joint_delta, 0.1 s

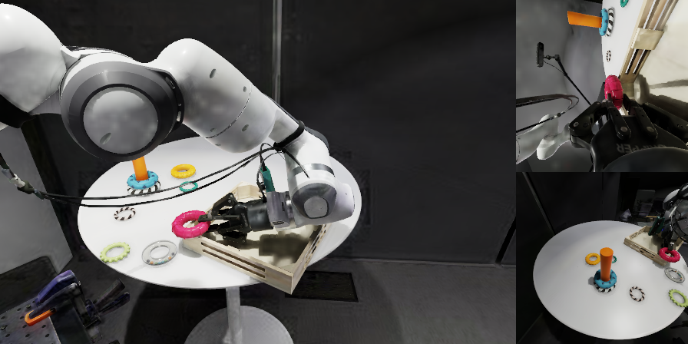R joints -15 69 0 -67 35 66 115, 495 29 70, -64 73 -24, 16 -18 -97, 29. Camera 184 -484 528, 61 64 -48, 72 -69 -1

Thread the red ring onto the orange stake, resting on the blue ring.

R499505500508500497501510
